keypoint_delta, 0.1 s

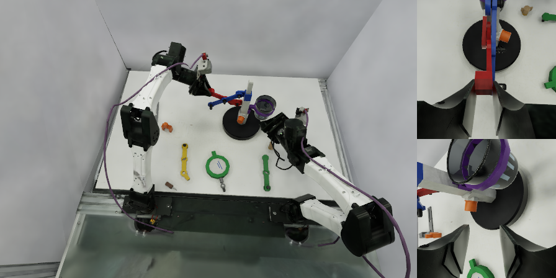R 242 763 467, -15 45 88, 72 66 -22, 42. L 4 697 600, 90 43 -2, -3 1 -100, 20. Camera 930, 0 88 47, 100 0 0

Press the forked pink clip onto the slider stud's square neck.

R530494502476534477494527478 L501501499500499517499500477
